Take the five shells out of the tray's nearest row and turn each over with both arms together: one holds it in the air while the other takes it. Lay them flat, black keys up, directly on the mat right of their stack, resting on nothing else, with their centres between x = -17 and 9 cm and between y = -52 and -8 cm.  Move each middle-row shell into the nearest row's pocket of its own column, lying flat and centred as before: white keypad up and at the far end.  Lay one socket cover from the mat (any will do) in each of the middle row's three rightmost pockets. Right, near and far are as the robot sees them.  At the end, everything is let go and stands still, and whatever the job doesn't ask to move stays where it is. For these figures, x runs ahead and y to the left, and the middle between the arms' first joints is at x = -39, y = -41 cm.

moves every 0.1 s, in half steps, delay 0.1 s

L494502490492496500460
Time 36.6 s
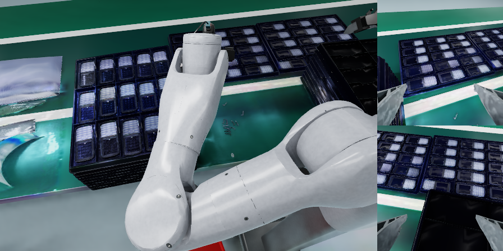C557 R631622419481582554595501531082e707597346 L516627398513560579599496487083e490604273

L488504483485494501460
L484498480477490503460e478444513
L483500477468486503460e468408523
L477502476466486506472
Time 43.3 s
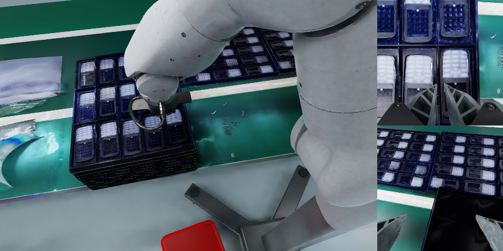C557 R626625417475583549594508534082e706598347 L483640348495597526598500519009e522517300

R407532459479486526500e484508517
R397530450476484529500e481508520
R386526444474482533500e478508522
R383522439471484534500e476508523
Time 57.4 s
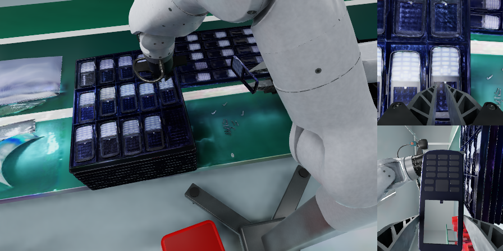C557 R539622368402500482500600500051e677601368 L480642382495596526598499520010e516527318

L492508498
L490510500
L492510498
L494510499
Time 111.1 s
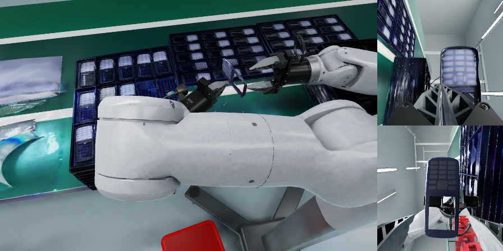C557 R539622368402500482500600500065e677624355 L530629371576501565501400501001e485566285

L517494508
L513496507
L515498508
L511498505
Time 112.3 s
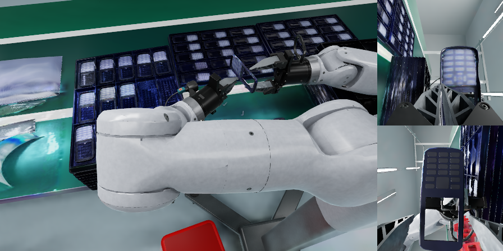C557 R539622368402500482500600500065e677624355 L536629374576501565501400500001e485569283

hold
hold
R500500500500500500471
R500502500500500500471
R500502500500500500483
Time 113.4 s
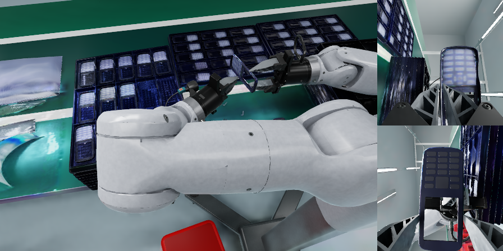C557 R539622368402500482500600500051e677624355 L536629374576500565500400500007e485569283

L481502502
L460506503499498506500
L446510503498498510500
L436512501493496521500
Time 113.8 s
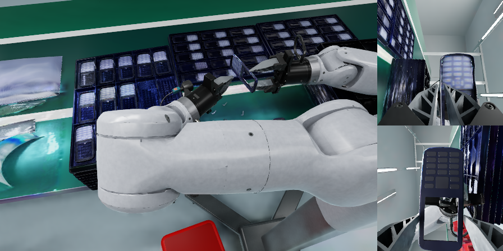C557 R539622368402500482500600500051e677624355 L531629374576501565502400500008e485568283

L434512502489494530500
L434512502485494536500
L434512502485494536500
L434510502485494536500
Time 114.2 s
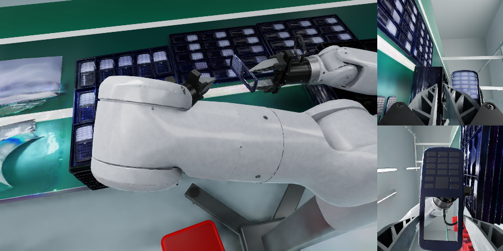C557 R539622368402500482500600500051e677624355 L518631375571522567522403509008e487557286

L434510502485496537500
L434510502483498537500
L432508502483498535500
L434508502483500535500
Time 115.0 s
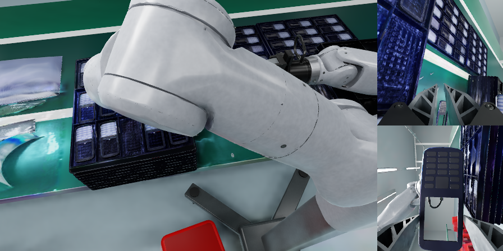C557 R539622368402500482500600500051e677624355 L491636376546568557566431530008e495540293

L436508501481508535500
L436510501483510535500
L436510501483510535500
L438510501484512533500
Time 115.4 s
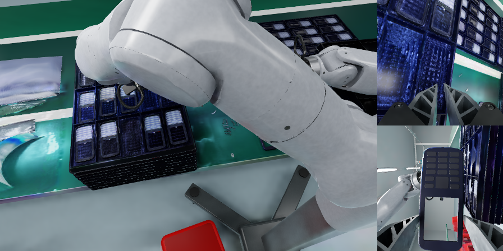C557 R539622368402500482500600500051e677624355 L478638376530584545582453533008e499537299

L438508501484514533500
L438510501484514533500
L438510501486514534500
L438510501488514532500
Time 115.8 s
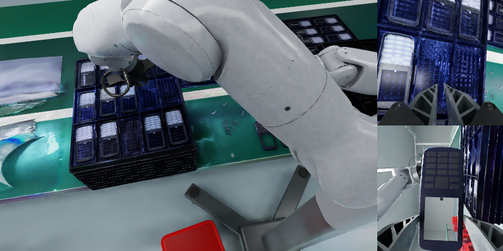C557 R539622368402500482500600500051e677624355 L466640376512594533594478528008e501536307

L438510501488514532500
L444512503490510522500
L454512503495506511500
L469508501499502506500
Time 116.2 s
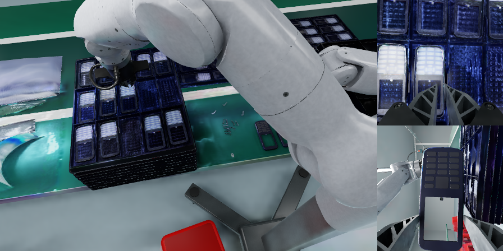C557 R539622368402500482500600500051e677624355 L453642377496596526598499520008e502538313

L476510498
L475510500
L482508498
L484508498
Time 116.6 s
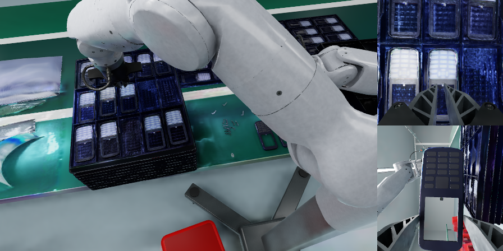C557 R539622368402500482500600500051e677624355 L449643377495596526598499520008e501541315

L484508500
L488508499
L490508498
L490508500
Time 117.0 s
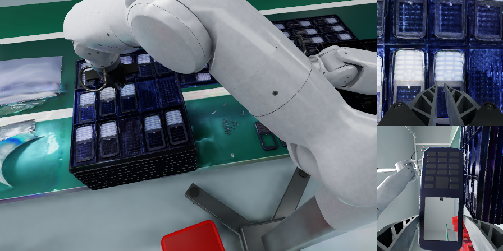C557 R539622368402500482500600500051e677624355 L447644377495596526598499520008e500543316

L488508497
L490510498
L492512498
L494510499
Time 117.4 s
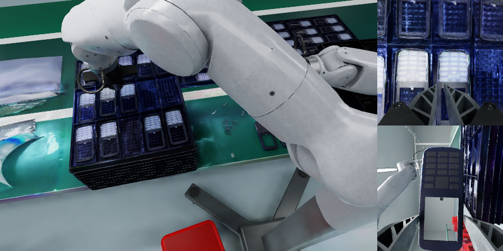C557 R539622368402500482500600500051e677624355 L446646377495596526598500520008e499544317

L496506499
hold
hold
hold
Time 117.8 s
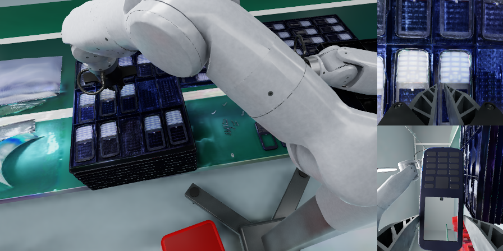C557 R539622368402500482500600500051e677623356 L445647377495596526598499520008e499545317

R495508497501498496490e497498505
R482528489503498486490e488490516
R470554480505496472490e476478529
R465580473507494461490e465464543
R470604472514492450490e457450551
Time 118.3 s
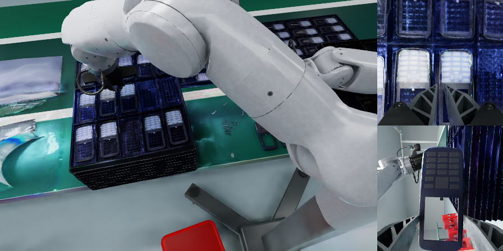C557 R534633365404519480519598502051e673619360 L445647377495596526598500520008e499545317

R489628479519492437490e450436556
R517642498526496428490e446424555
R550646524531500423490e445414550
R586638554534504420490e444406544
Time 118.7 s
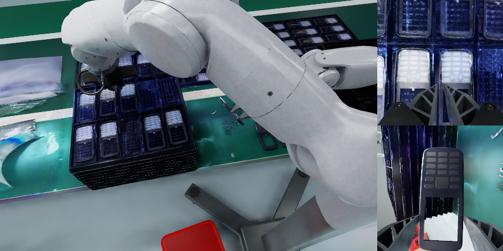C557 R537660363423561484560579514051e664608369 L445647377495596526598500520008e499545317

R616614583538508421490e448402535
R635582605541512425490e453404526
R639548614539514431490e459412517
R628518607534514442490e465424508
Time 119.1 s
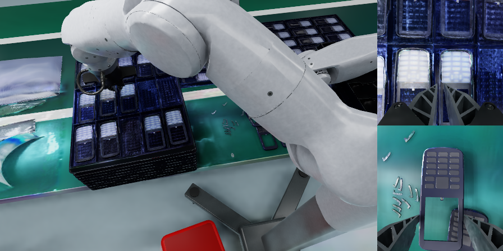C557 R566684383475596511595522521051e654589376 L445647377495596526598500520008e499545317

R598496587528512460490e474442504
R561490556518508476490e485464501
R523494524508504492490e494484501
R505498505
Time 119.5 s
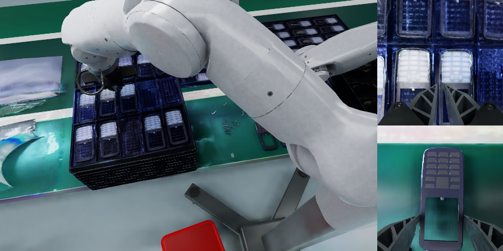C557 R580684395495597525599500516051e650580377 L445647377495596526598500520008e499545317

hold
hold
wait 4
R500506502 L500506498
R500514502 L499514498
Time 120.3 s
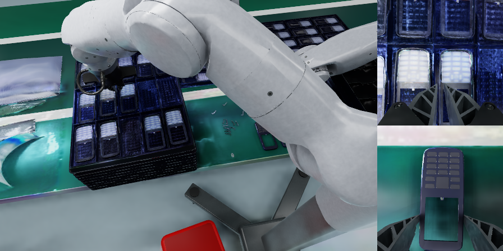C557 R580684395495597526599500516051e650580377 L445647377495596526598500520008e499546317

R500520500 L499520498
R500522498e506536499 L500522498498500501500
R500520498e511538498 L500518500
R501518494 L502514500
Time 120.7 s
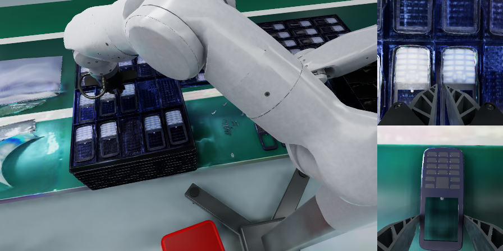C557 R580687395495596527599500517051e650583376 L445650377495597525598500520008e498547318

R500512498 L500508500
R500506500 L500506500
R500504500499500498516 L500504500500500500492
R498502500499500498516e507518498 L498502500500500500492
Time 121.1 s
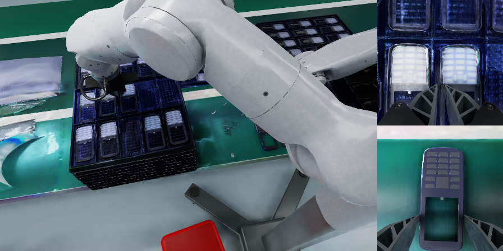C557 R581689395496597526599500516054e651586376 L445652377495597525598500519002e498548318

R498502500500500500511e509520498
R499504496
R500494498 L500496500
R500484500 L500492500
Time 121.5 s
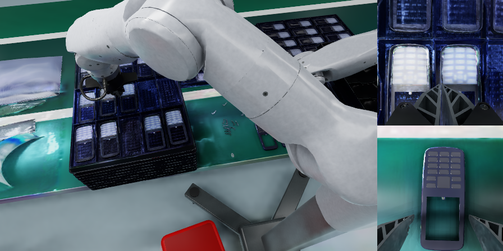C557 R580689395496597525599500516065e651587376 L445652377495597525598500519001e498548318

R500464502 L500482500
R499450504 L500472500
R497454505 L501472502
R499462506e518500500 L502478500
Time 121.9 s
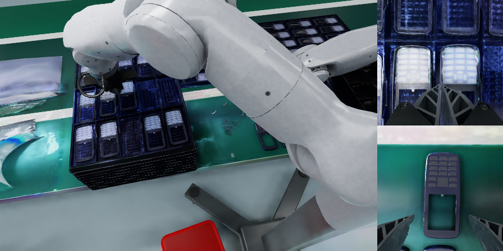C557 R581683395496597525599500516065e653584376 L445649377495597525598500520001e498547318

R498478501e515510499 L502488500
R498494500 L502496500
hold
hold
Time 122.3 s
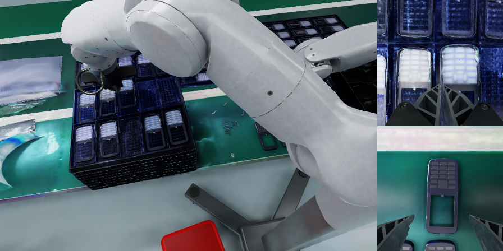C557 R580679395496597525599500516065e655584376 L445647377495597525598500520001e499545317

hold
hold
hold
hold
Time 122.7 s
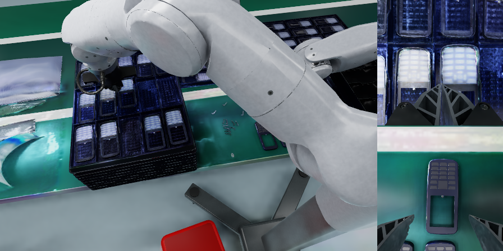C557 R580679395496597526599500516065e655584376 L445647377495597525598500519001e499545317

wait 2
L501500486
L505500472
L509498453
L513498437
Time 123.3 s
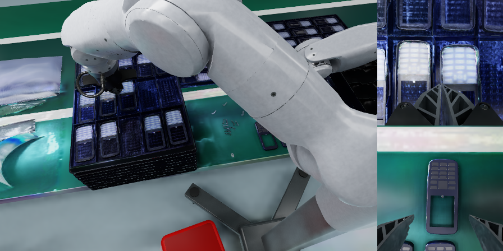C557 R580679395496597526599500516065e655584376 L446646372494597525598501519001e499542313

L514498431
L514500431502498499499
L514498433
L514498435
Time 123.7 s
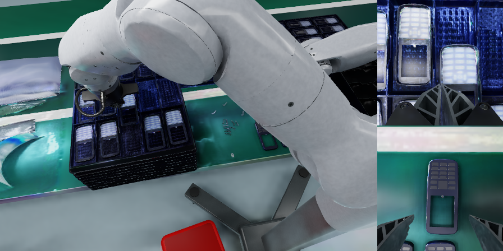C557 R580679395496597526599500516065e655584376 L449647357495597525598500520001e501536305

L512498443
L511500447
L509502453
L508504457
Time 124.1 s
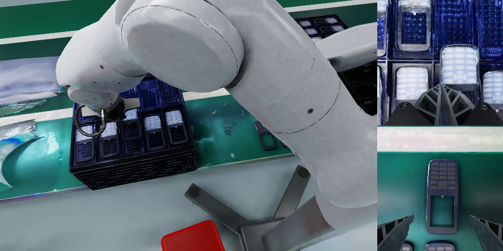C557 R580679395496597526599500516065e655584376 L451647347495597526598500520001e502532299

L506512468
L503518478
L503520488
L503520497
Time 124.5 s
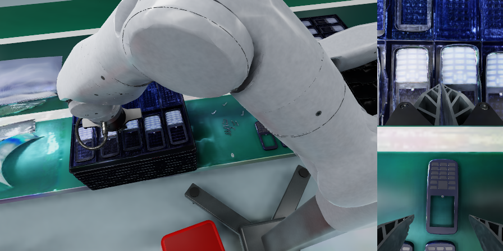C557 R580679395496597526599500516065e655584376 L452649341495597526598500520001e502532297

L502516500
L502512500
L500508500500500500514
L500506500500500500508
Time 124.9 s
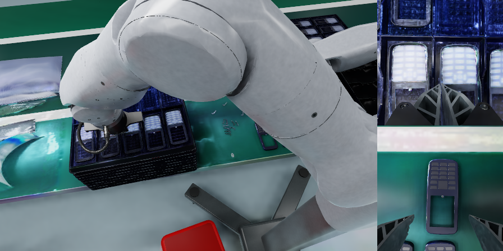C557 R580679395496597526599500516065e655584376 L452651341495597525598500520004e502533297

hold
hold
L500498502
L500492500
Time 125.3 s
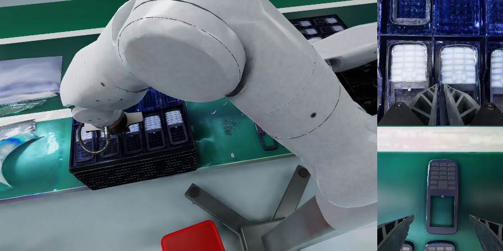C557 R580679395496597526599500516065e655584376 L452652341495597526598500520008e502532297

L500482500
L500474500
L498476500
L500480500
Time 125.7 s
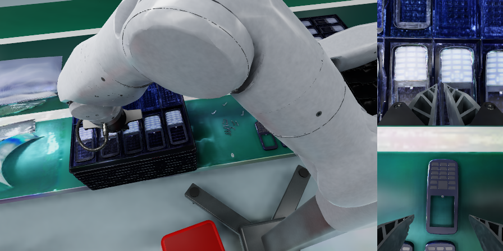C557 R580679395496597526599500516065e655584376 L452648341495597526598500520008e503531297

L500488500
L500496500
hold
hold
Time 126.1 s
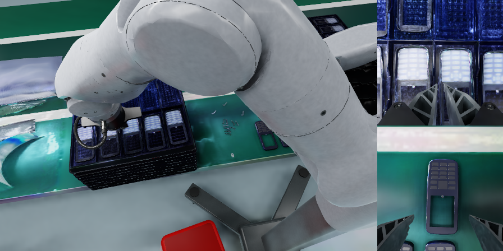C557 R580679395496597526599500516065e655585376 L452646341495597526598500520008e504530296

R491502496497498503500e502504500
R462504477492494515500e507518498
R429502454484490531500e514534495
R401494431477486546500e520550493
R385476421472486555500e526562486
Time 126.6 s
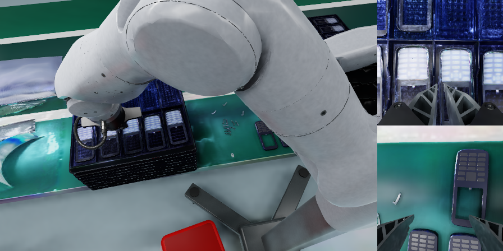C557 R569679388478596517596518522065e657589376 L452646341495597526598500520008e504530296

R379454415468486564500e529572480
R382428418467488570500e535578474
R401404431468492573500e539580466
R424384447470494575500e542576461
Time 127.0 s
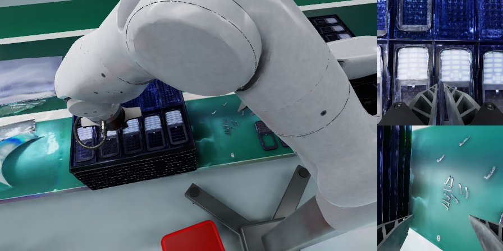C557 R541662370429570491567571521065e664605370 L452646341495597526598500520008e504530296

R452376468471498571500e542572455
R478378489474500566500e540566452
R501386502479502561500e538556452
R520402511483504552500e536546455
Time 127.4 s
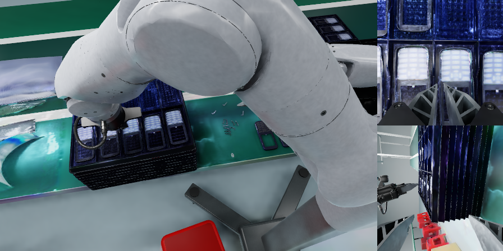C557 R534635366405524480523597508065e672617362 L452646341495597526598500520008e504530296

R528422513486506542500e530536460
R526444512489504530500e524524469
R519472507494502517500e513514480
R509490504499502506500e506506491
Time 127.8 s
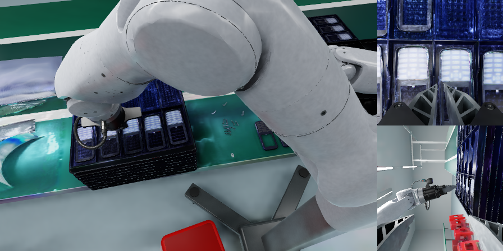C557 R539622368402500482500600500065e676623356 L452646341495597526598500520008e504530296

hold
hold
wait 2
L488500499
L476500496
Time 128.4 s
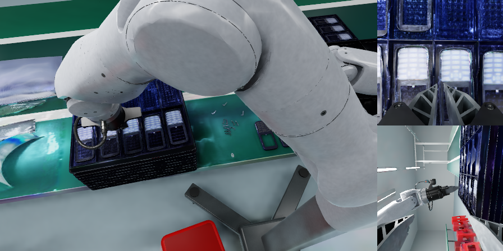C557 R539622368402500482500600500065e677624355 L452646341495597526598500520008e503530296

L461502493
L457502492498498500500
L471502493
L476502496
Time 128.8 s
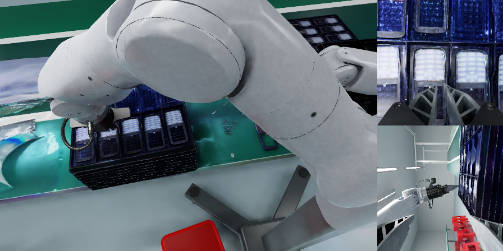C557 R539622368402500482500600500065e677624355 L445646340495597525598499521008e501533297

L476502496
L481502495
L484504496
L484504496500498500500
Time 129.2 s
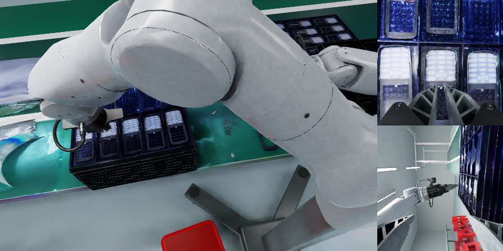C557 R539622368402500482500600500065e677624355 L441646340495597525598499521008e499535297

L488502497
L490502500
L488502499
L490502498
